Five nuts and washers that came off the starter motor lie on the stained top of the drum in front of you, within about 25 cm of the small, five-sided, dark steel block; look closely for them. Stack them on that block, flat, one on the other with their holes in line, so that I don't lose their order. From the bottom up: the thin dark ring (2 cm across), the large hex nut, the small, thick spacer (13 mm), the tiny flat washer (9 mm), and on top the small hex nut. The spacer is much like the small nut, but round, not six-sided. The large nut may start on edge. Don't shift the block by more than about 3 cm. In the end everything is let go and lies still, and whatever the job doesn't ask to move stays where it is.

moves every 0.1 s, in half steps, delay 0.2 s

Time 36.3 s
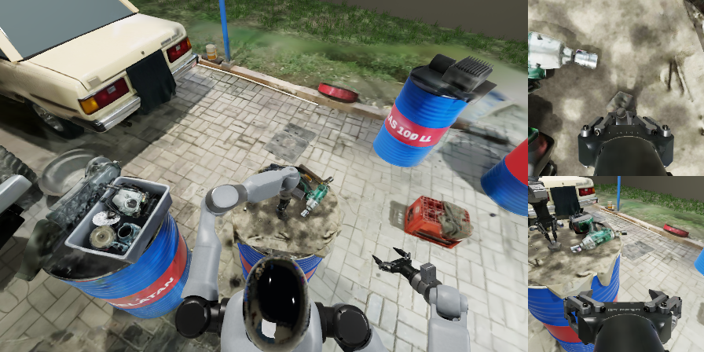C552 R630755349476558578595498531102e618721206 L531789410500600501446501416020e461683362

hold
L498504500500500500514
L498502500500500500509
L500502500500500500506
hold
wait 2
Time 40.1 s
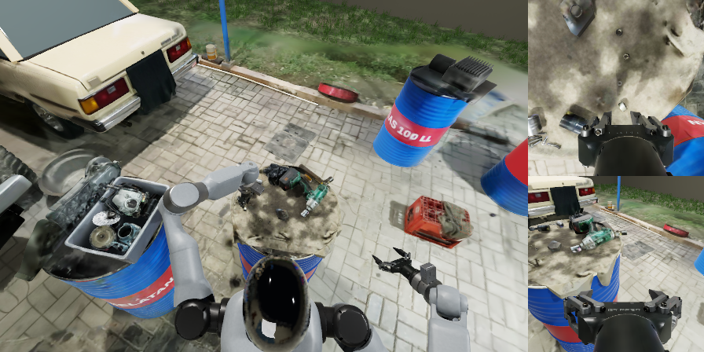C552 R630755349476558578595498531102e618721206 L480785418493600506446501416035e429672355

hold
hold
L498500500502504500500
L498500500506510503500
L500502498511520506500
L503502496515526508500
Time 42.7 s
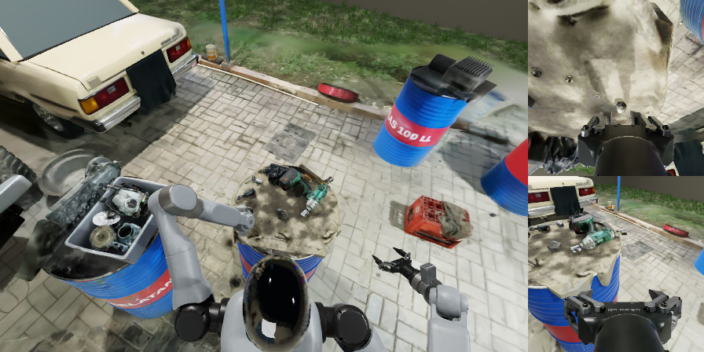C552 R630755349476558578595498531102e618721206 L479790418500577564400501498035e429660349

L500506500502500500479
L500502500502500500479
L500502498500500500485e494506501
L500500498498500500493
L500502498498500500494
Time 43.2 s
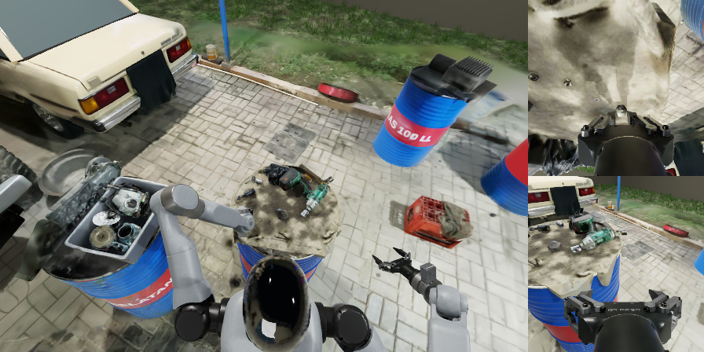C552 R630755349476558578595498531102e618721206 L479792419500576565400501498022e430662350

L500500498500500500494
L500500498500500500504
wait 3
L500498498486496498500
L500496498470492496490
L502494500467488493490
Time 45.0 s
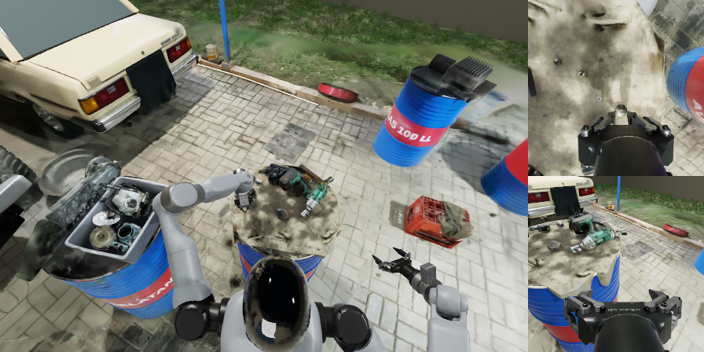C552 R630755349476558578595498531102e618721206 L479792416501600506402503479021e429668353

L500498516471488494500e520568531
L500496516484494496500e507550519
L502498516
L503496507
L504498503
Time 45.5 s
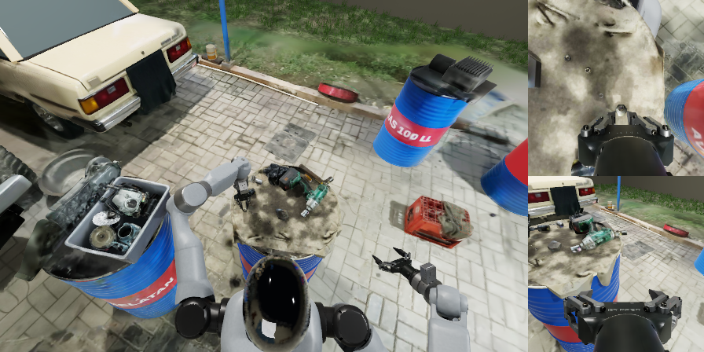C552 R630755349476558578595498531102e618721206 L479792417506599484404501472021e434679359

hold
L502498500500500500514
L504498501500500500512
L504498501500500500509
L504498501
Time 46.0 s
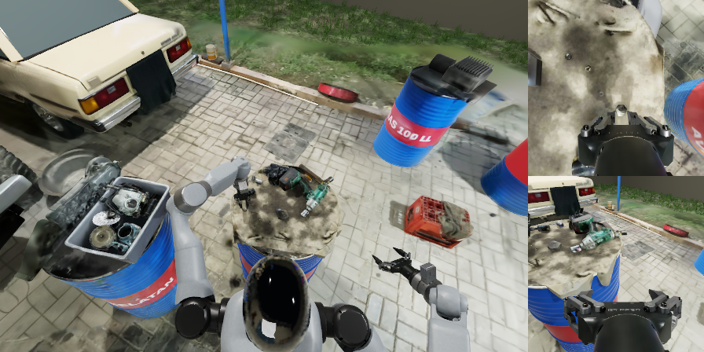C552 R630755349476558578595498531102e618721206 L479792417506599484404501471027e434679359

hold
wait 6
L500492500
L500484500
L500484502504490501500
L500492502506478503500e479496493
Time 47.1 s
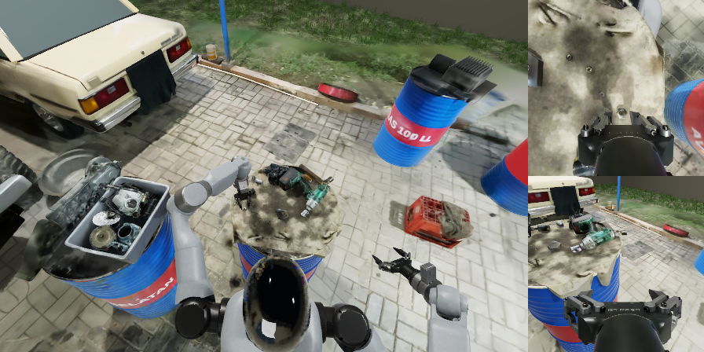C552 R630755349476558578595498531102e618721206 L479791417506599484404501471032e434678359

L498496498507470505500e477496493
L500498498509468505500
L500494498509468505500
L498494498509466505500
L494496497509468507500
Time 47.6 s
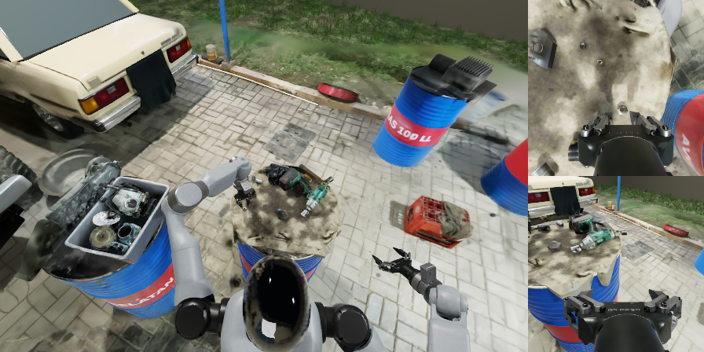C552 R630755349476558578595498531102e618721206 L480789419505600493414500449032e431676357

L496498497507470507500
L498498498505478505500
L498500498506484503500
L498500498502492502500
L496502497
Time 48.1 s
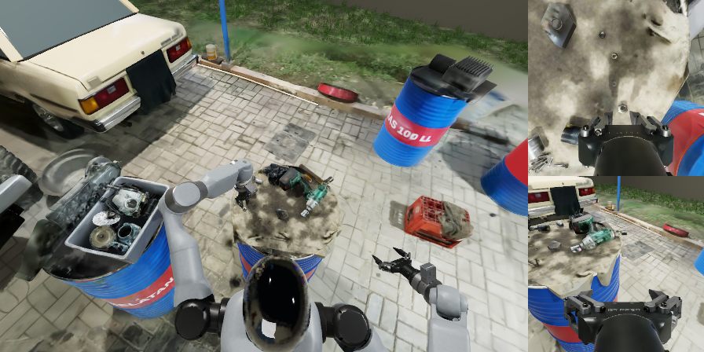C552 R630755349476558578595498531102e618721206 L479788419501600501430501429032e430672356

hold
hold
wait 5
L499508496
L499514494
L499516494
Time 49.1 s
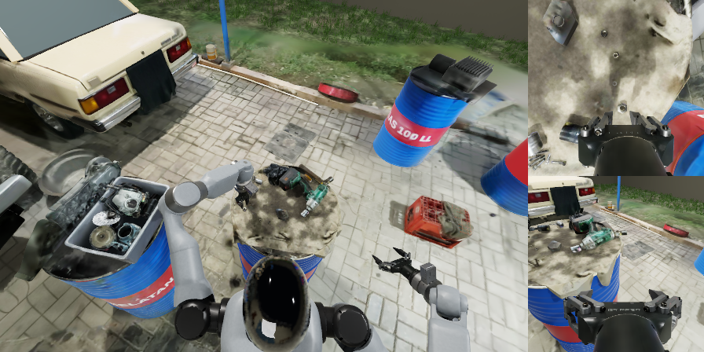C552 R630755349476558578595498531102e618721206 L479788419500600501431501427032e430672356

L496514497
L498514500
L498516500
L498510500
L498506502
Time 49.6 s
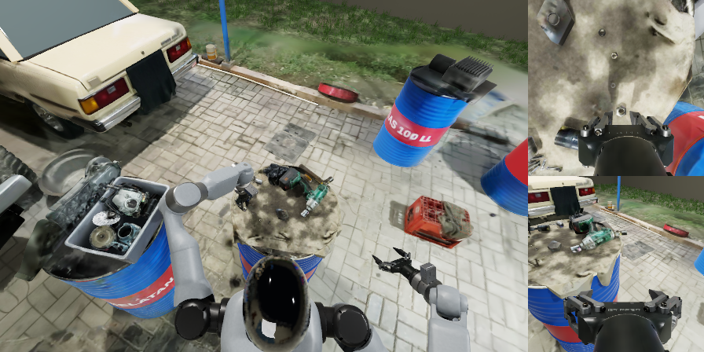C552 R630755349476558578595498531102e618721206 L479791418500600500431501427032e430673356

L500506502
L500506502502500500480
L500502502502500500480
L500500500500500500485
L500498500500500500494
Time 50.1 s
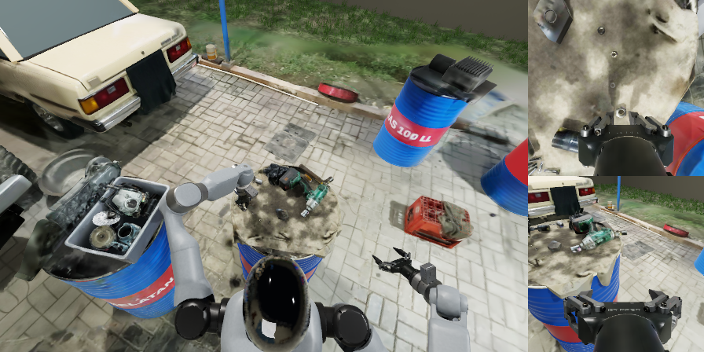C552 R630755349476558578595498531102e618721206 L479793418500600501431501427023e430674356

L500498502502500500494
L500498502502500500494
L500498500500500500504
L498498502
hold
hold
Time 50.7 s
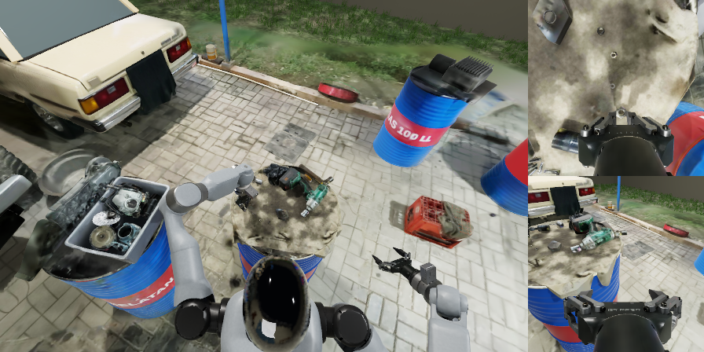C552 R630755349476558578595498531102e618721206 L479793418500600501431501428019e430673356

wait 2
L500494500
L500488500
L520466499
L539450496
L561452495502498498500
L568464492502494498500
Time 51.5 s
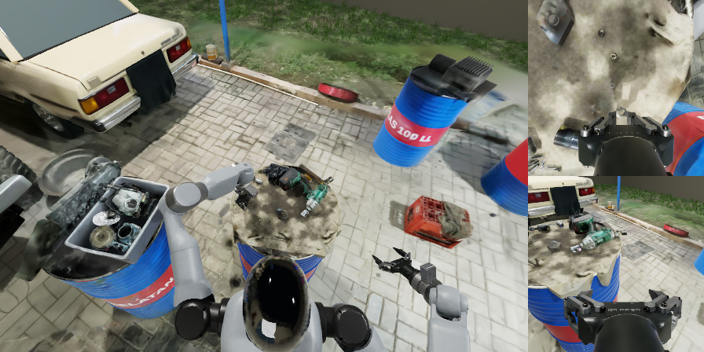C552 R630755349476558578595498531102e618721206 L480789417500600500431500427019e431672356

L568472490500494500500
L570482490500494500500
L574492493502492500500
L574498491500492500500
L574498489500492500500e538520514
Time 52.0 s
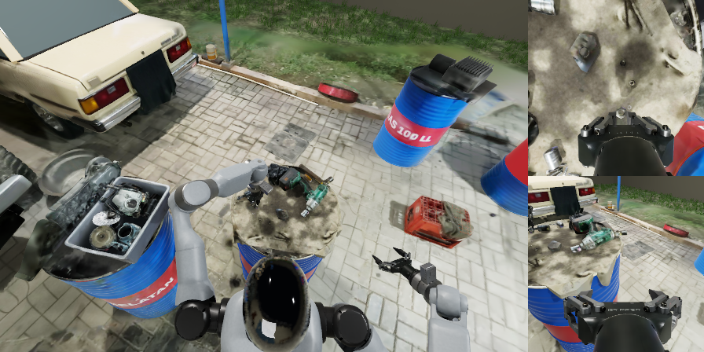C552 R630755349476558578595498531102e618721206 L497782415500600501436501424019e440669357

L574498493502492498500e536524513
L578500491500492498500
L574498491500492500500
L566498493500492500500
L555498494500494500500
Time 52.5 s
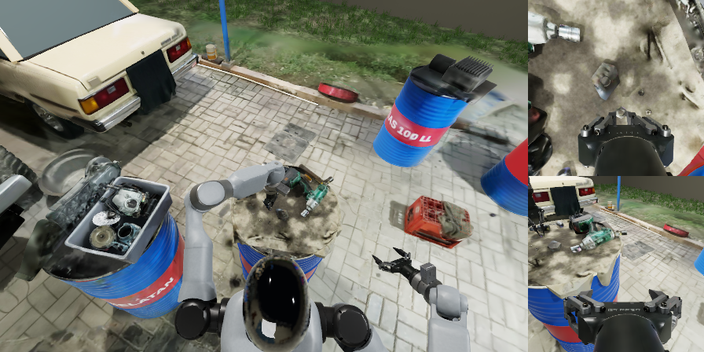C552 R630755349476558578595498531102e618721206 L515782412500600501441501419019e451673359

L539500498e517522507
L531504498502496498500e509524507
L529508498
L525506496500498500500
L523506495
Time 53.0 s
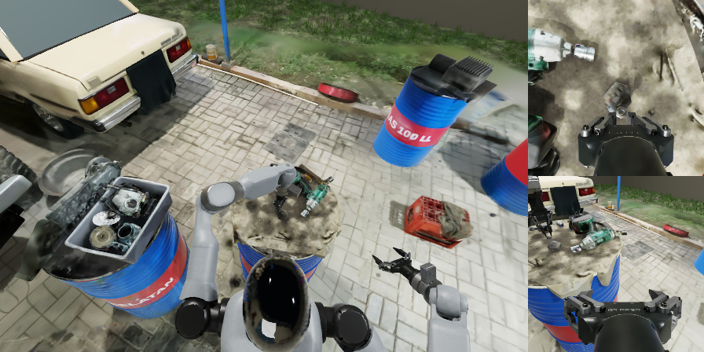C552 R630755349476558578595498531102e618721206 L526783411500600501445501416019e459677361

L514502500
L506506501
L504510499500498498500e493518505
L504516499e493522507
L505516497
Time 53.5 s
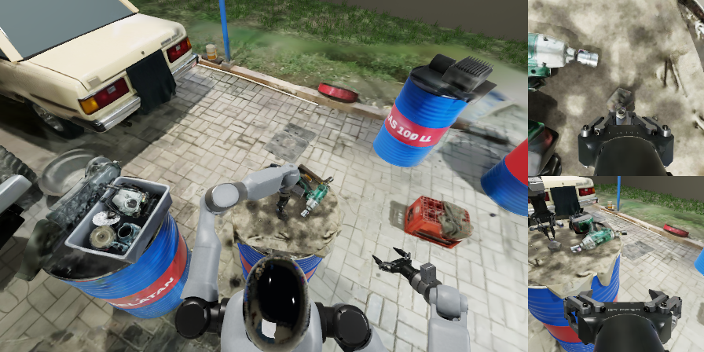C552 R630755349476558578595498531102e618721206 L530784411500600501446501416019e461679361

L504508499
L504502501
hold
hold
hold
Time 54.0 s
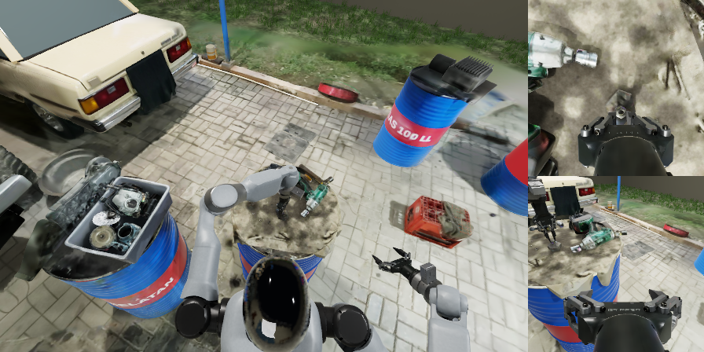C552 R630755349476558578595498531102e618721206 L530787410501600501446501416019e460681362

hold
hold
hold
L500504500
L500506500
L500506500
L500506500
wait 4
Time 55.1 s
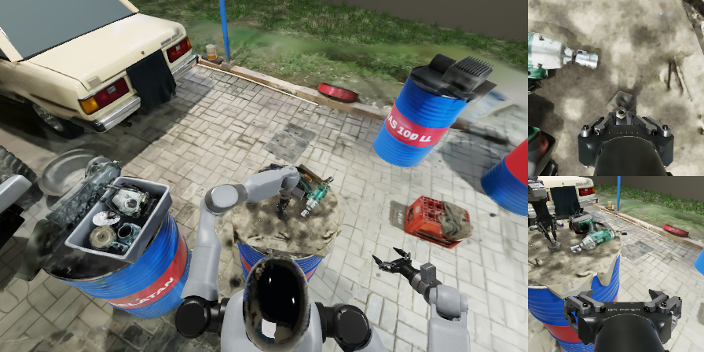C552 R630755349476558578595498531102e618721206 L530788410501600501446502416019e461682362

hold
L498500502500500502514
L498500502500500502507
hold
hold
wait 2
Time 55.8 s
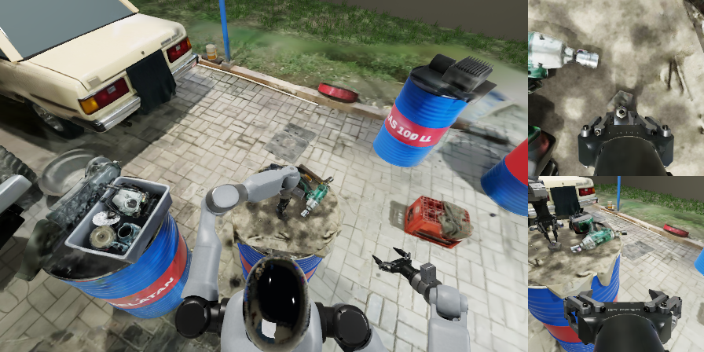C552 R630755349476558578595498531102e618721206 L530788411500600501446501416026e461682362

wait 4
L500484500
L500468500
L482468485
L462478468
L448492454
L453498451
L458500453
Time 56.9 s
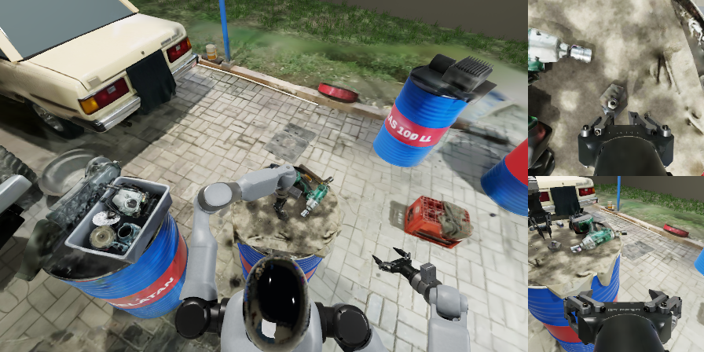C552 R630755349476558578595498531102e618721206 L524783408500600502447501415026e455677361

L476500470
L481508479
L483514481
L480514483
L486510486
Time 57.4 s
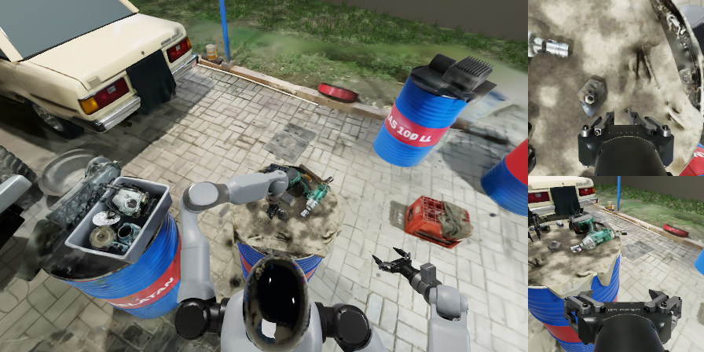C552 R630755349476558578595498531102e618721206 L516784400500600501446501416026e444674359

L489506490
L495508495
L498512498
L498516500
L498516498
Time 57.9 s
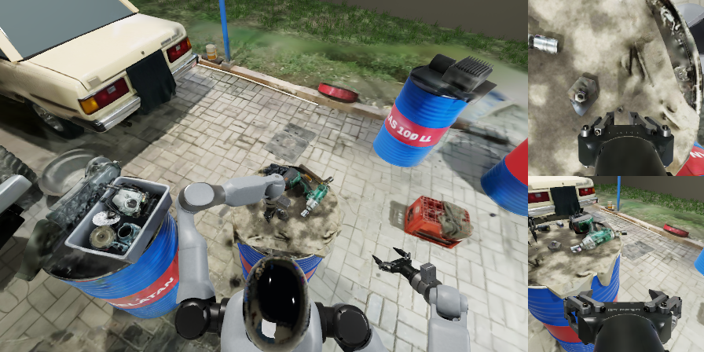C552 R630755349476558578595498531102e618721206 L513786398500600501446501416026e441675359

L498512500
L498506500
hold
hold
hold
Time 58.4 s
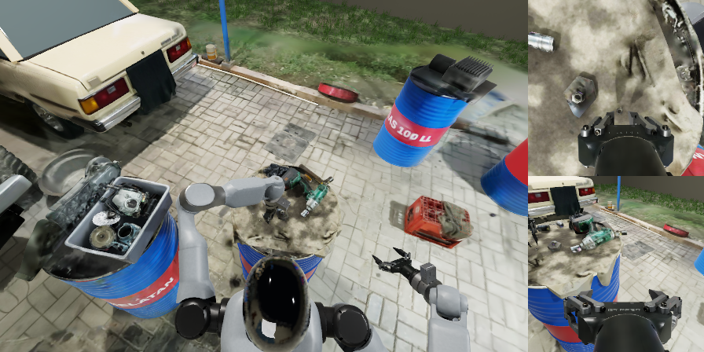C552 R630755349476558578595498531102e618721206 L513789397500600501446501416026e441676360

L500508502
L499512506
L497516506
L499512508
L501508504
L502508502
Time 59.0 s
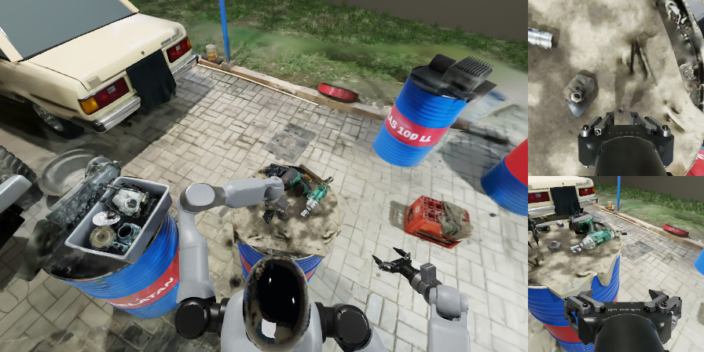C552 R630755349476558578595498531102e618721206 L512791398500600501446501416026e441677360

L502512500
L500508500500500500483
L502502500500500500483
L502500500500500498488
hold
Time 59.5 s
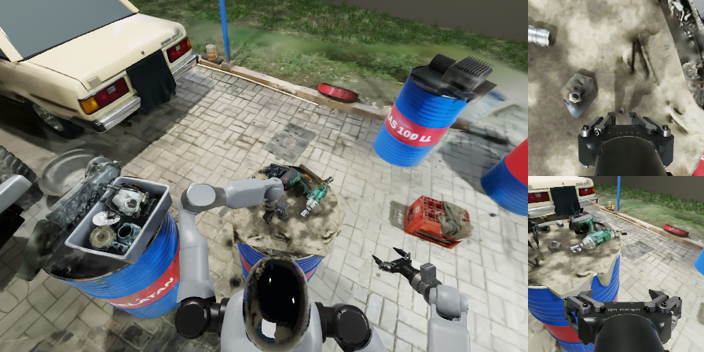C552 R630755349476558578595498531102e618721206 L512793399500600501446501416017e441679361

hold
hold
L502498498500500500505
hold
hold
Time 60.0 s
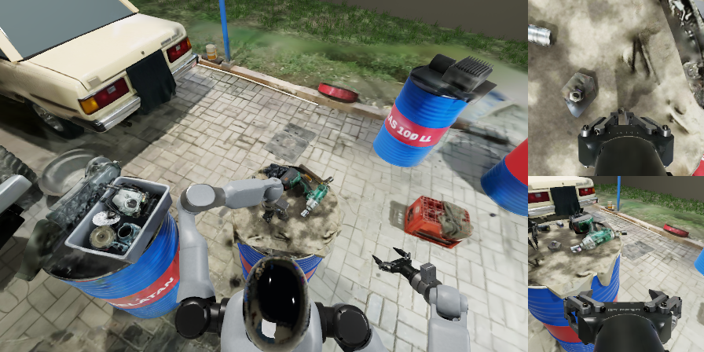C552 R630755349476558578595498531102e618721206 L512793399500600501447501415013e441678360

hold
L502494500
L502488500
L504460501
L506434503
L531444523
L549472535
L553486536
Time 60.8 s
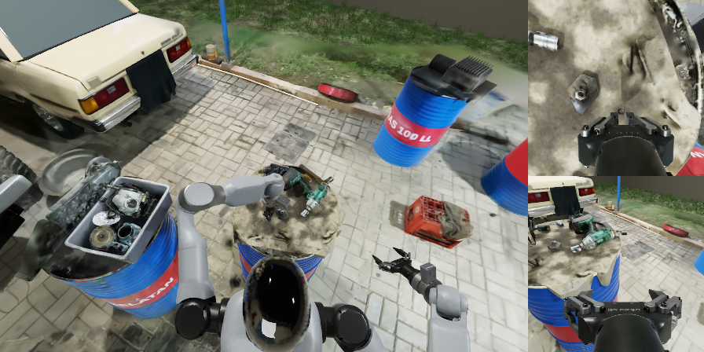C552 R630755349476558578595498531102e618721206 L514785399500600501446501416013e442675359

L532490529
L527494526
L527500522
L530502518
L522500517
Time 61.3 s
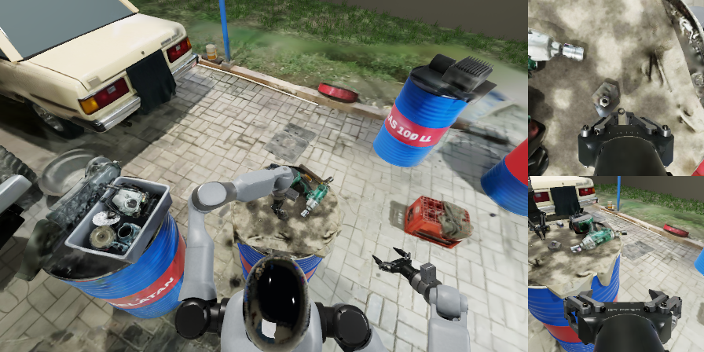C552 R630755349476558578595498531102e618721206 L523782406500600502446501416013e452676361

L518500515
L514500512
L511504508
L509506507
L511508508
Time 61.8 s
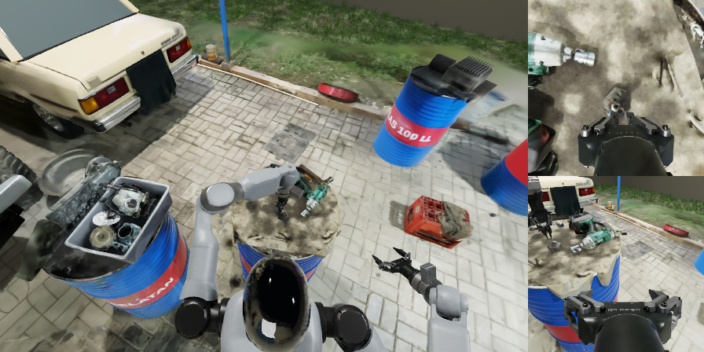C552 R630755349476558578595498531102e618721206 L528783409500600502446502416013e458678361

L511510508
L505506505
L499502504
hold
hold
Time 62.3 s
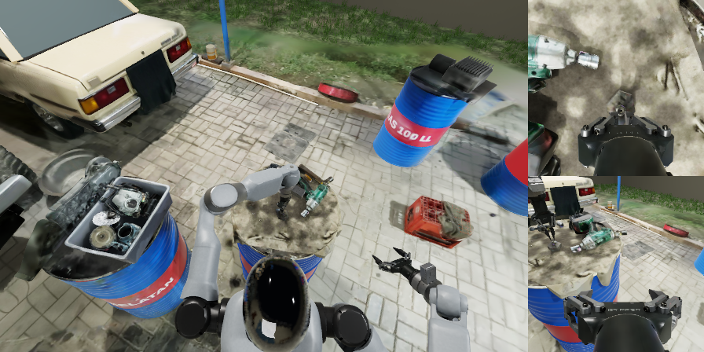C552 R630755349476558578595498531102e618721206 L530784410501600501447501416013e461680362

hold
hold
L498504502
L498508500
L498508500
L500506500
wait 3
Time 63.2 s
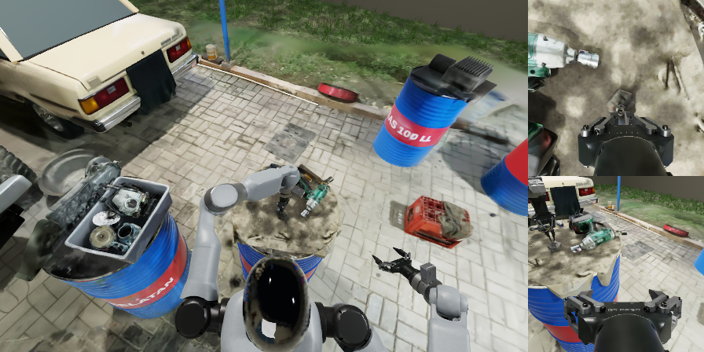C552 R630755349476558578595498531102e618721206 L530785411500600501447501415013e461681362

hold
hold
L500502500500500500514
L500500500500500500506
hold
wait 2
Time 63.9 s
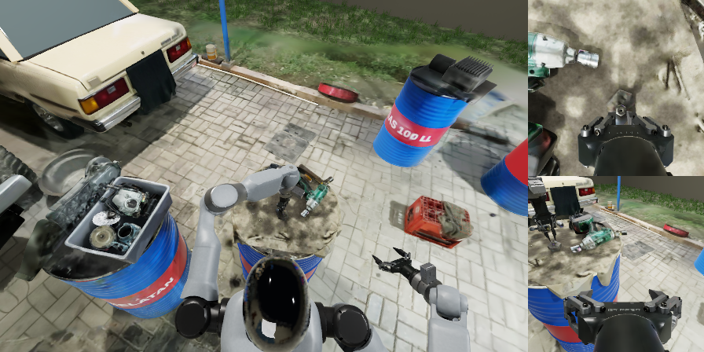C552 R630755349476558578595498531102e618721206 L530786411501600501447501415020e461681362

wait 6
L500488500
L500476500
L475480502
L451490501
L431498502
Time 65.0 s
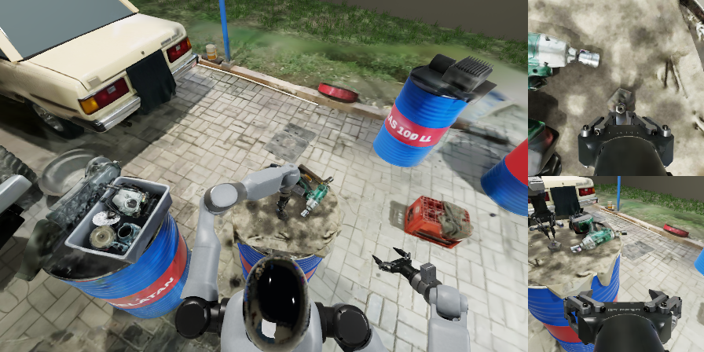C552 R630755349476558578595498531102e618721206 L529783411500600502446501416019e459679361

L429500500
L438500497
L438500497
L434500498
L433502500
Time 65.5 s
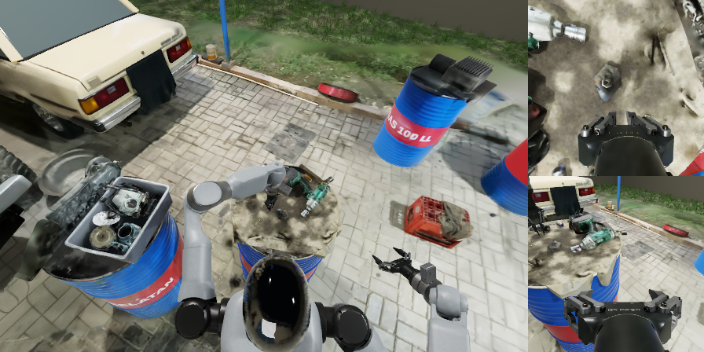C552 R630755349476558578595498531102e618721206 L513782412501600502447502415019e446676360

L437506499
L444510498
L447510500
L472506500
L480510499
